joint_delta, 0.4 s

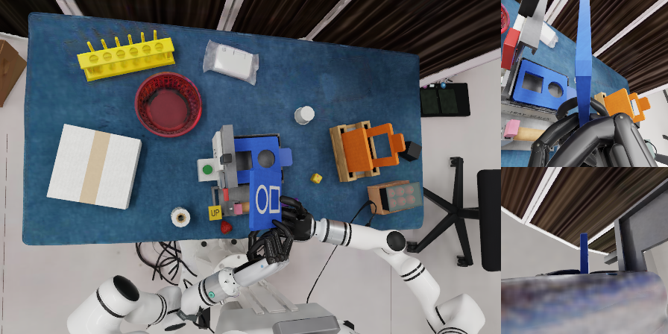R joints 11 -109 57 -87 131 45 -86, 326 8 234, 73 44 52, -3 78 -62, 8, tips -8 101 110, -28 110 142, -26 72 85, -38 80 64, -56 81 57. L joints -38 -112 15 -86 112 104 102, 281 35 265, 80 -38 -46, 2 -75 66, 8, tips 19 99 104, 47 114 133, 41 79 83, 54 82 67, 68 86 54. Camera 348 258 949, 6 -25 -97, 0 -97 25

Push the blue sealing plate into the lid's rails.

R500500500500500500500525t498497507i499509503 L499501500501502499497492i500500500m500500500
